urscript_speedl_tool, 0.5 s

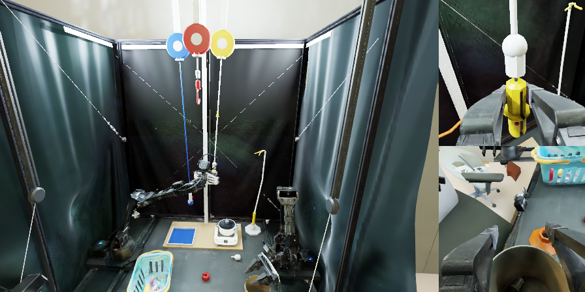R 143 838 747, -93 19 -30, -29 10 95, 57. L -28 508 1166, 48 -2 88, 88 3 -48, 20. Camera 1026, 0 28 96, 100 -1 0

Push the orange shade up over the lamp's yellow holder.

speedl(in_tool([0.009, 0.065, 0.068, 0.28, 0.12, 0.04]), a=5) # right
rq_move(10) # right
speedl(in_tool([0.000, 0.000, 0.000, 0.00, 0.00, 0.00]), a=5) # left
rq_move(255) # left
